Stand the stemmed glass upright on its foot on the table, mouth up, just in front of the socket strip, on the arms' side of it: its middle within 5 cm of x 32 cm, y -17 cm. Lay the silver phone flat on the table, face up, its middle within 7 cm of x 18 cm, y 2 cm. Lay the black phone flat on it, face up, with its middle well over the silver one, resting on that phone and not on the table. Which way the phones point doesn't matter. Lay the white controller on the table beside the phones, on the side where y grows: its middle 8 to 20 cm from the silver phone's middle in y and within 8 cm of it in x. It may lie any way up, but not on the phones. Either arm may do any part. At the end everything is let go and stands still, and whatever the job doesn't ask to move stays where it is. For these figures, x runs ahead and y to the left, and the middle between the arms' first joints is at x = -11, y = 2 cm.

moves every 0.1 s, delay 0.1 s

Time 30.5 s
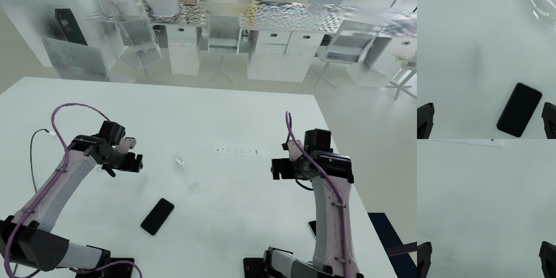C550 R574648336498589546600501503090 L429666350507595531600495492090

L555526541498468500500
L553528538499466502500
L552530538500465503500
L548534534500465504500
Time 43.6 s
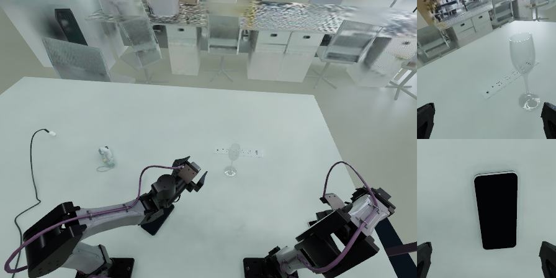C550 R626694299502600502599498514090 L492663349556519581575529441089

R519537484497493502500 L432538468462501537500
R511532490499496501500 L430530465462500534500
R503520495499497501500 L428525462460498530500
R499511498 L425524459459496528500
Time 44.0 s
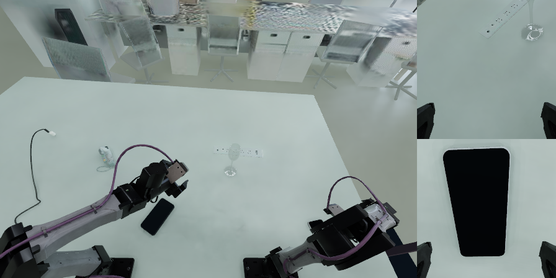C550 R633705294500600500598500518090 L474671344542560568566531431089

R498505499 L425521456457494524500
R495504498499498502500 L426518454456492521500
R493504497498498503500 L426519453457489517500
R492504496498498504500 L426518450458486513500
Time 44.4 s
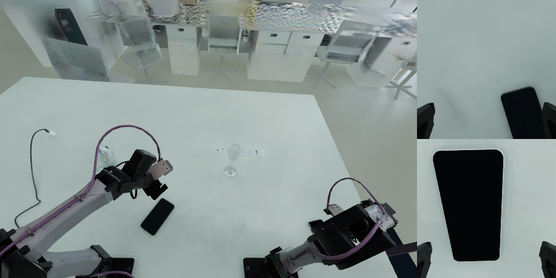C550 R634706295502600500598498519090 L452675338521588542567519428089

R492504496498499504500 L432513451466483508500
R493503497499499503500 L440506454474482504500
R493502498499500503500 L454501462483485502500
R495500498 L464499467489487500500
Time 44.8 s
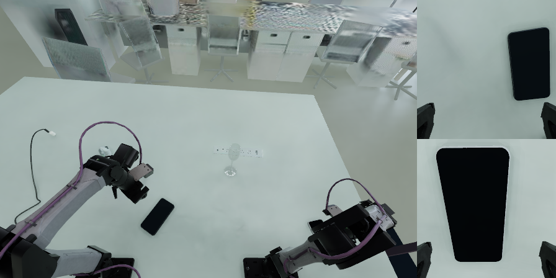C550 R633707294501600499598500520090 L431681330508598515579504439089

R498499499 L479498473493492500500
L490497478495496499500
L496496483497498499500
L497496484497499499500
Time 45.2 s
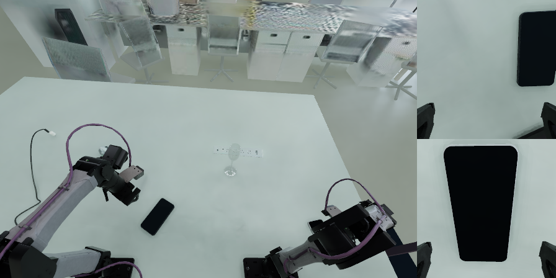C550 R632707294499600499598502520090 L425681326507599511584501445089

L498496485
L498496485
L498496487
L498498491
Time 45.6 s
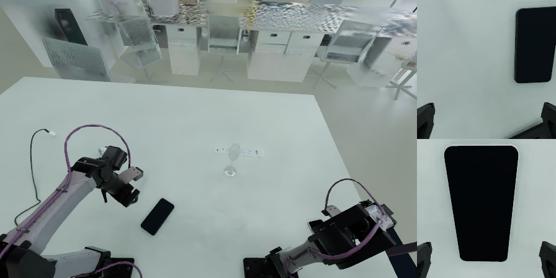C550 R632707294499600499598502520090 L425680324507599510583500445089

L499500496
hold
hold
hold
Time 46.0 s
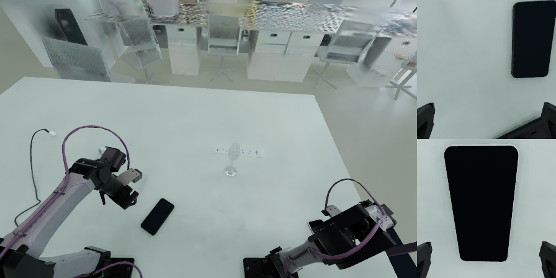C550 R632707294499600499598501520090 L425680322507599509583499445089

hold
R499509500
R496519499500501499500
R496530499
R496536499
R501532500
R504526501501502497500
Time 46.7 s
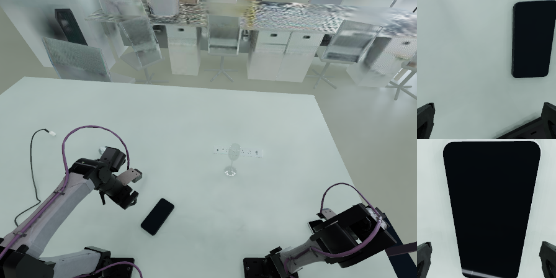C550 R630715293497600498598504520090 L425680322507599509583499445089

R505515502501502497500
R504508502501502497500
R502505501
R500504500
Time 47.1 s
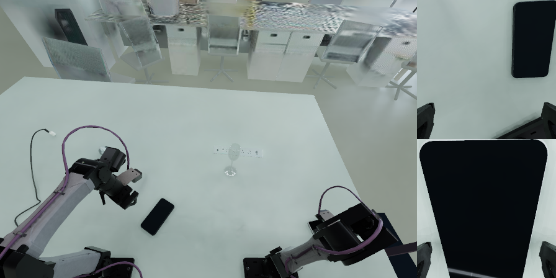C550 R631719293499600499598501519090 L425680322507599509584499445089

R498504499
R497504499
R498503499
hold
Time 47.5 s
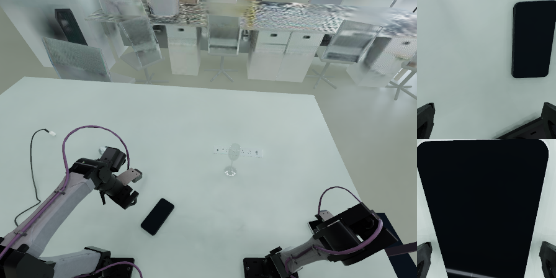C550 R631720293499600499598501519090 L425680323507599508584499445089

hold
hold
hold
hold
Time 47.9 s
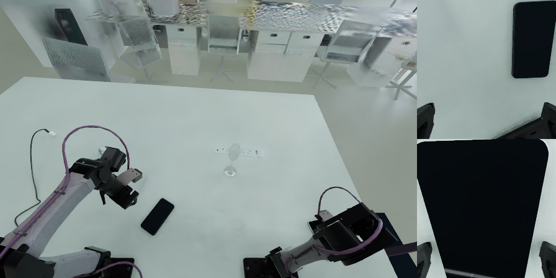C550 R631721293499600499598501518090 L425680323507599509584499445089

R500499500500499500460
R500499500500499500460
R500499500500499500460
R500499500500499500460
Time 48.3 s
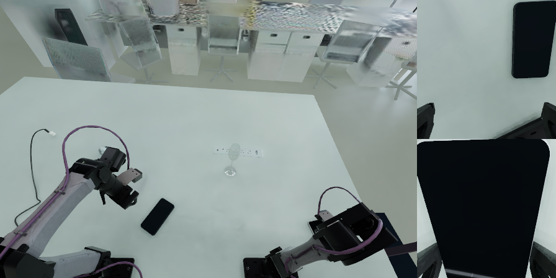C550 R631721293499600499598501518071 L425680323507599509584499445089

R500499500500500500460
R500499500500500500460
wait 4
R500489500
R500479500
R491462505
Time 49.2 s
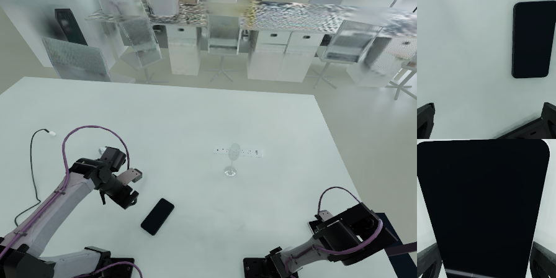C550 R631720293499600499598502518071 L425680323507599509584499445089

R485448511
R465448523
R446456531500502500490
R430473533499504503490
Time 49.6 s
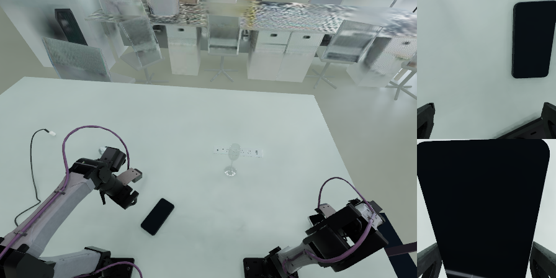C550 R625707298502600500598498521071 L425680323507599509584499445089

R422487530499508504490
R421496527498511504490
R424497529499512503490
R428497530500514501490
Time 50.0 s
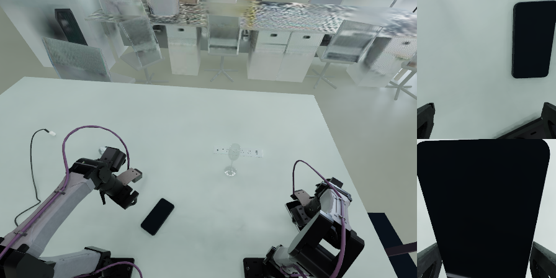C550 R600702309500600498597500524071 L425680323507599509584499445089

R429497530501515500490
R427498528501516500490
R427498527501517500490
R428498527501517500490
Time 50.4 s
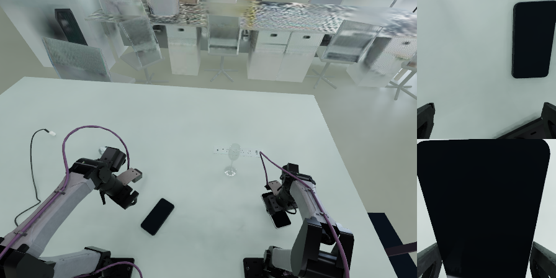C550 R572702319501600498597500523071 L425680323507599509584499445089

R428497530501517500490
R427496533502517500490
R426495532503516501490
R424496529503516501490
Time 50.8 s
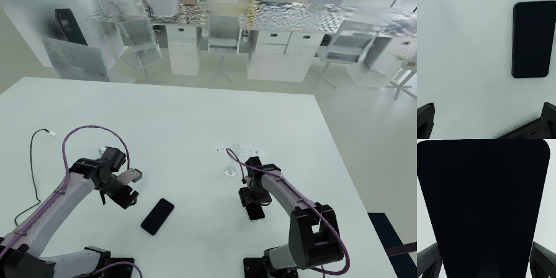C550 R550702326502600496598498518071 L425680323507599509584499445089

R423496527503515501490
R421497525503514502490
R420497522502513502490
R421500518501512501490
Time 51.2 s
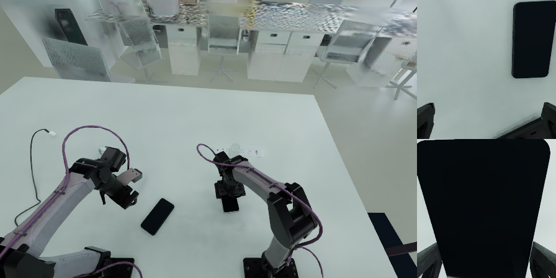C550 R521702334502600499599498510071 L425680323507599509584499445089

R421503516500511501490
R429510512500509501490
R437515508500508501490
R456524504499507500490
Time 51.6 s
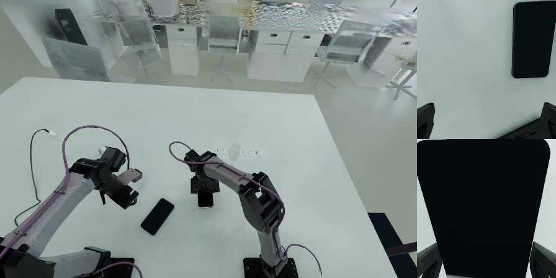C550 R499705338501600499600499506071 L425680323507599509584499445089

R468530503500506500490
R483530503500505500490
R488526506502504502490
R491519507503503503490
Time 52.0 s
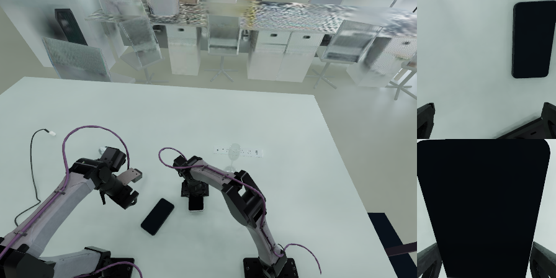C550 R490715337503600497600497502071 L425680323507599509584499445089

R493516505502502502490
R493515505
R494515504
R495512503
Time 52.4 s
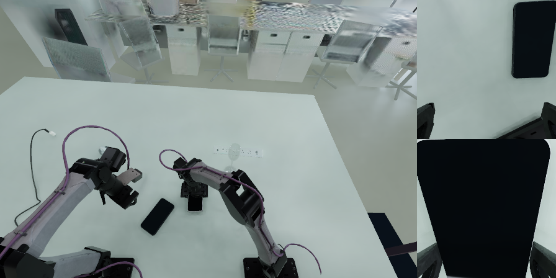C550 R490718338503600497600497501071 L425680323507599509584499445089

R496508503
R496506502
R496505502
R496505502
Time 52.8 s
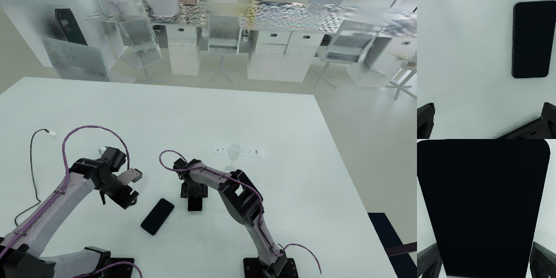C550 R489719338502600498600498501071 L425680323507599509584499445089

R496505502
R497505501
R497503501
R498502500
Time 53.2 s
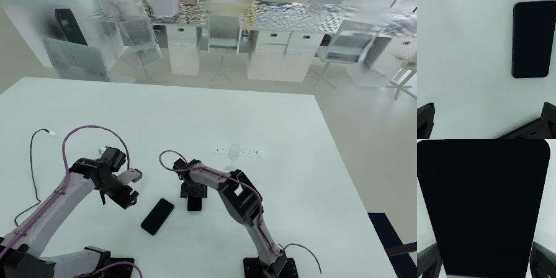C550 R489720339502600498600498500071 L425680323507599509584499445089

hold
hold
hold
hold
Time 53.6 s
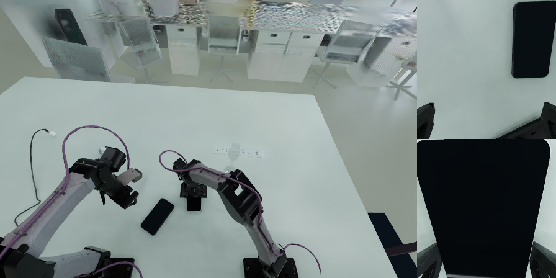C550 R488720339501600499600499500071 L425680323507599509584499445089

hold
R500501499500500500515 L508506498
R501501499500500500515 L516512496
R501486499500499500519 L529523492497499502500
R502472500500500500506 L539529491496499504500
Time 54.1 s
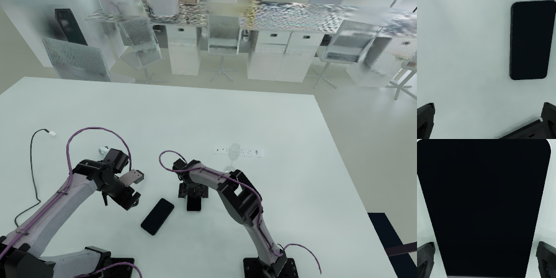C550 R488721339501600499600499500085 L427683321507599507583498445089

R516452496 L543536493495497505500
R530434493 L542540494496495505500
R551428487503500502500 L535538497498494504500
R568431483503499501500 L529536499500494502500
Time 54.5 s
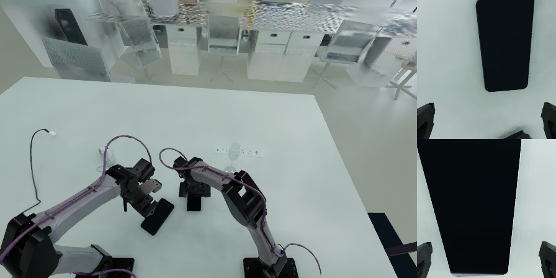C550 R492711337502600498600498500089 L441695317502600498582497442089

R580446479502499500500 L519529502502495501500
R581458478502498499500 L513525503502496500500
R581465477502497499500 L508514504503497500500
R580466478503496499500 L505507504503498500500
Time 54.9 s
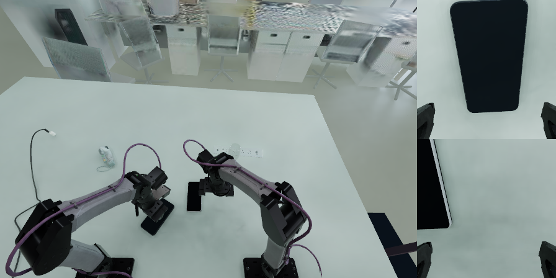C550 R516695331500600500600500497089 L447705316501600497584498445089

R572469480504495499500 L503501503
R565472480503494498500
R551479483502494498500
R542483485500494498500
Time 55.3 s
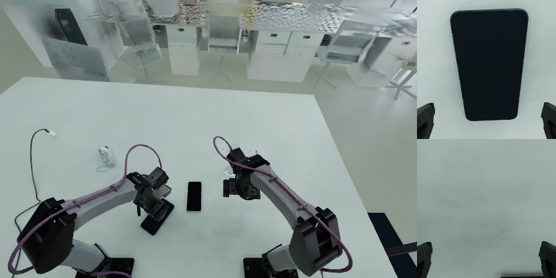C550 R540685326499600504600501496089 L448706318502600499584498446089

R526489489500494498500
R514493492500495498500
R507495494501496498500
R505495495501497499500
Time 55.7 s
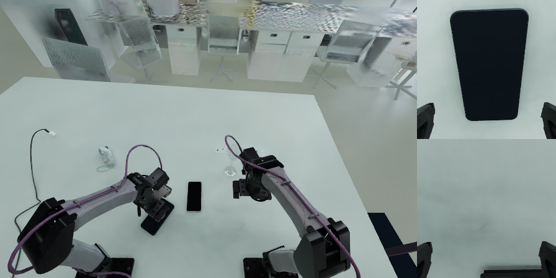C550 R545684324500600503600501498089 L448706317501600499584499446089

R505495496
R505495496
R504495497
R503497498
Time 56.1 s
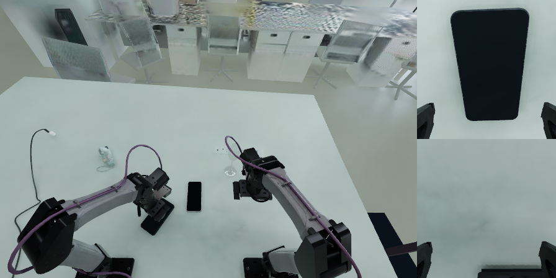C550 R546683323500600503600500500089 L448706317501600499584499446089

R502499499
hold
hold
hold
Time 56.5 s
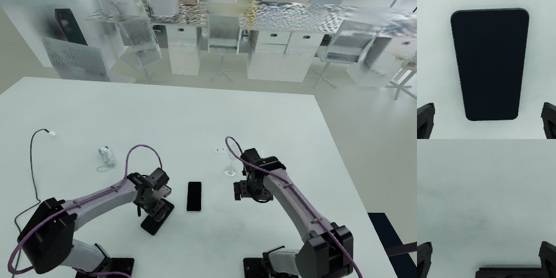C550 R546683323500600503600500501089 L448706317501600499584499446089

L501512497499499500500
L501523496499498500500
L502531497500497499500
L505533502501497499500
L507525507503498497500
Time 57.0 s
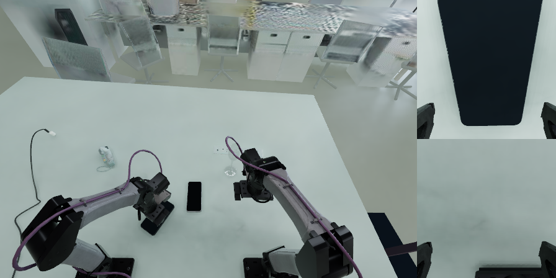C550 R546683323500600503600500501089 L446714314498600496585500448089

L509519509503498497500
L508514509503499497500
L507513508503499497500
L505510506502499498500
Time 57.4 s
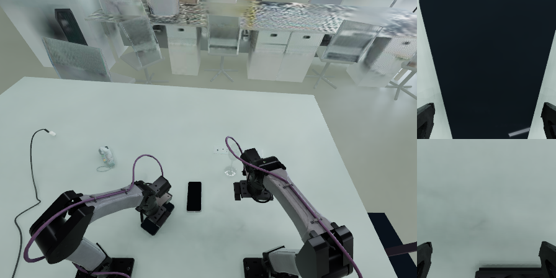C550 R546683323500600503600500501089 L447719315499600497586499449089

L504506505
L504503505
L503502504
L503502503
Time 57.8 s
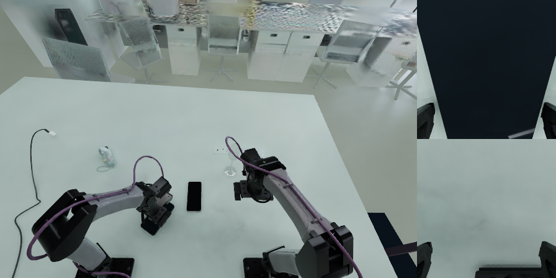C550 R546683323500600503600500501089 L448720316500600498586499449089

L502502502
L501501501
hold
hold
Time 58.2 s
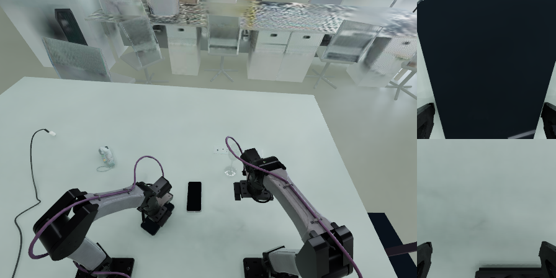C550 R546683323500600503600500501089 L448721316500600499586499449089

hold
L500500500500500500460
L500500500500500500460
L500500500500500500460
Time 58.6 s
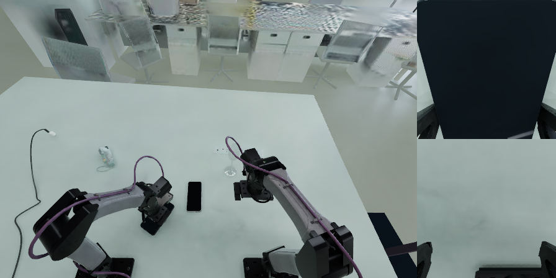C550 R546683323500600503600500501089 L448721316501600499586499449080

L500500500500500500460
L500500500500500500460
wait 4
L500490500
L500481500
L506464504500498500490
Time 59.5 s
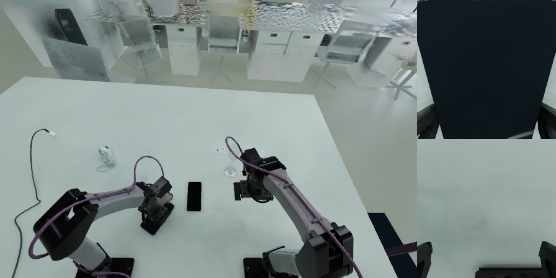C550 R546683323500600503600500501089 L448721316500600498586499449080

L513448508501496499490
L532443519502489498490
L544446523502483499490
L551463525499477501490
